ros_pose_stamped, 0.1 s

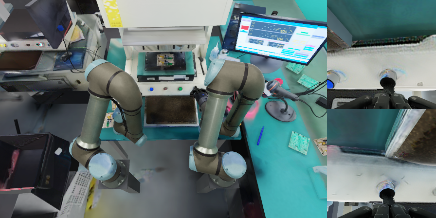R 532 -198 86, 89 16 -42, -17 99 1, 1. L 536 204 89, 89 -16 -42, 18 98 -1, 1. Camera -185 1 1090, 49 2 -87, -1 -100 -2
right_pose: {position: {x: 0.5324, y: -0.1978, z: 0.0855}, orientation: {x: -0.070, y: 0.841, z: 0.049, w: 0.534}}
right_gripper: {position: 0.0008}
left_pose: {position: {x: 0.5357, y: 0.2041, z: 0.0889}, orientation: {x: 0.074, y: 0.840, z: -0.050, w: 0.535}}
left_gripper: {position: 0.0006}

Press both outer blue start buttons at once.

right_pose: {position: {x: 0.5329, y: -0.1973, z: 0.0850}, orientation: {x: -0.069, y: 0.842, z: 0.049, w: 0.533}}
right_gripper: {position: 0.0003}
left_pose: {position: {x: 0.5360, y: 0.2043, z: 0.0891}, orientation: {x: 0.074, y: 0.840, z: -0.050, w: 0.535}}
left_gripper: {position: 0.0000}
